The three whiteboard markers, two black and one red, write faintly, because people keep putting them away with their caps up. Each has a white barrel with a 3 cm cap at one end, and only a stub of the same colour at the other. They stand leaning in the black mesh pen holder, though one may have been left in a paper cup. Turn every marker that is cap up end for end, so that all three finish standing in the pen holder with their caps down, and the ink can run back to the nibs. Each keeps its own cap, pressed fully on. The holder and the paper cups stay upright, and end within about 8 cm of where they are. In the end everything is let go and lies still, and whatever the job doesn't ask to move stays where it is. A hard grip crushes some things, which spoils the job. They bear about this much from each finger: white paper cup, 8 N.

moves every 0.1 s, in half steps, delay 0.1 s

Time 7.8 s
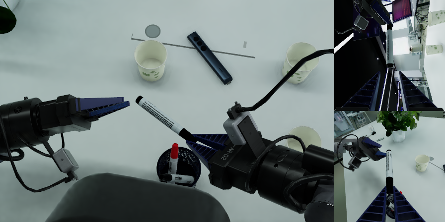C569 R509721321423542548561525576015e604676237 L481721337598481509517596521039e393704274

R501496504
hold
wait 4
L510498498
L520496499
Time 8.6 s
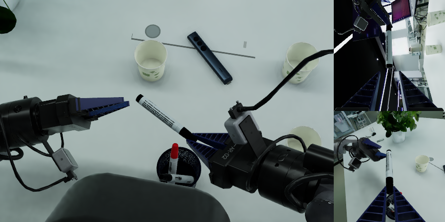C569 R509720321423541548561525576015e604677237 L482721337598482509516596521039e393704275

L535492500500502498500
L545490501
L535490500
L520494499
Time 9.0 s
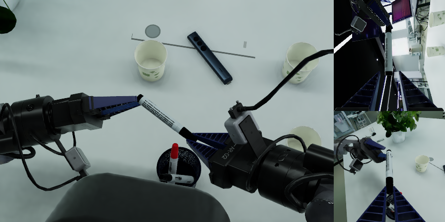C569 R509720321423541548561525576015e604677237 L488720337598481509517596521039e395705275

L510498500500500500469
L506498501500500498469
L502498500500500498481
L500498500500500500493
